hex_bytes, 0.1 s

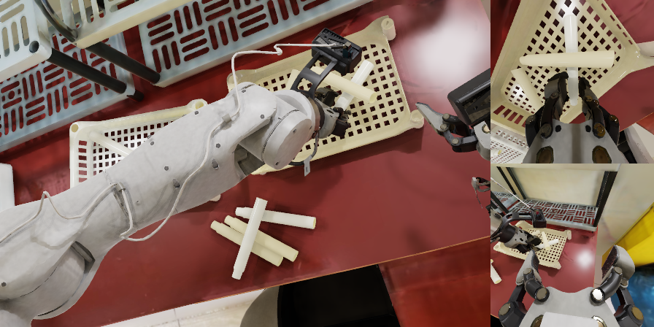R 42 655 204, -45 28 85, 88 -2 48, 120. L -144 815 212, 21 94 28, 81 -1 -59, 19. Camera 857, -35 93 15, 94 35 0

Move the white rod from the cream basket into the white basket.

8008008008008008000008158017B97F7723818FFF
